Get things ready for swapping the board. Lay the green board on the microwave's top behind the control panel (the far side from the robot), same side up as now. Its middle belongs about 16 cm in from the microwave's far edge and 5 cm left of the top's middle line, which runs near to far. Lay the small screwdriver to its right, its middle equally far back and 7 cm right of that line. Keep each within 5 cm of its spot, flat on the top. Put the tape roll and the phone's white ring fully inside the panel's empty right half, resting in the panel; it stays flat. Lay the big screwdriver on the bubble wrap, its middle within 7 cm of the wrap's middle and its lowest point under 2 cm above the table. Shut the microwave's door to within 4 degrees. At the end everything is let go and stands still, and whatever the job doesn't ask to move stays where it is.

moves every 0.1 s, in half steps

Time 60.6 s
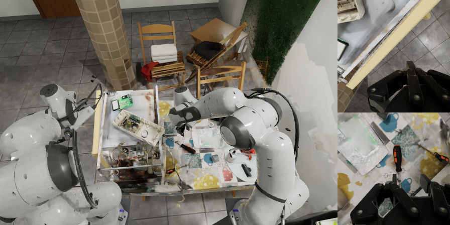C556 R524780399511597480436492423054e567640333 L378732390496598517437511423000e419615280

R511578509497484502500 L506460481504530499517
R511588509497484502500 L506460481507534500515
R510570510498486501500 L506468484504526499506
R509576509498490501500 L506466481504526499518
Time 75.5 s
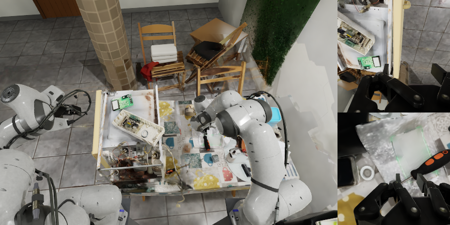C556 R566816420527596490458502409038e571664352 L380701380508593535402514485089e418623247

R524490534501446480494
R522490536501446480500
R520490540502444482500
R519490541503444483500
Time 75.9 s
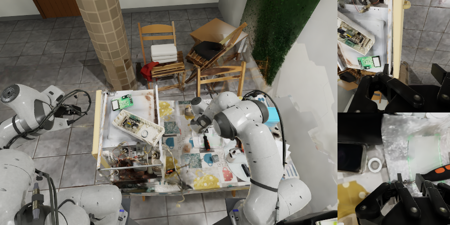C556 R567816425534594498484503401035e569666352 L380701380508593535402514485089e418623247

R519492541503444483500
R519492541503446483500
R519490541505446482495
R516490540506444484495
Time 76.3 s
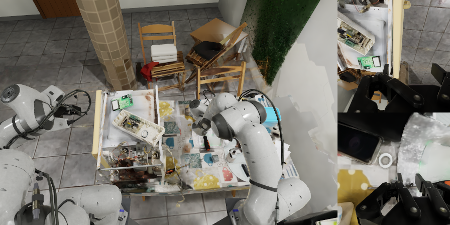C556 R568817430538592508511504401032e567668353 L380701380508593535402514485089e418623247

R514490541504444485494
R513490540504444485500
R515488539503446483500
R515488539503446483500
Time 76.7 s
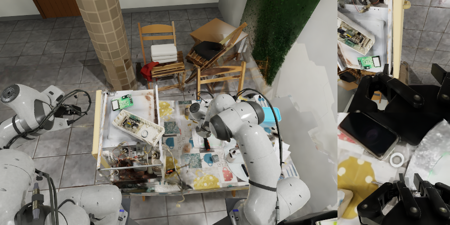C556 R569818434539591518535504406028e566669353 L380701380508593535402514485089e418623247

R512486531504460488500
R511486529504464488500
R508486529505466489500
R508486529505464489500
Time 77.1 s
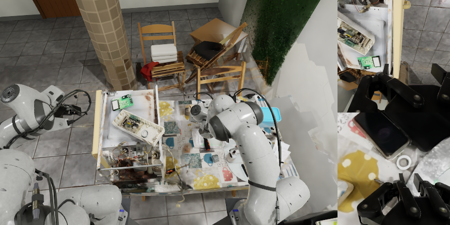C556 R570819437538589525552502415028e565671353 L380701380508593535402514485089e418623247

R508486529505464489500
R508486529504464488500
R509486530504464488500
R507486524505472489500
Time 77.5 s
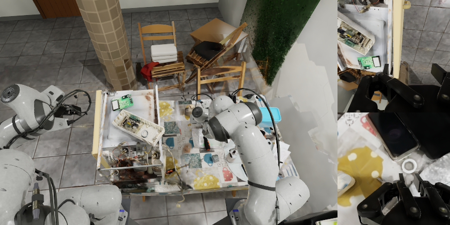C556 R570819441535588532567500426028e565672353 L380701380508593535402514485089e418623247

R505486518504482492500
R505484514504490495500
R504482512504494495500
R505482511504494495500
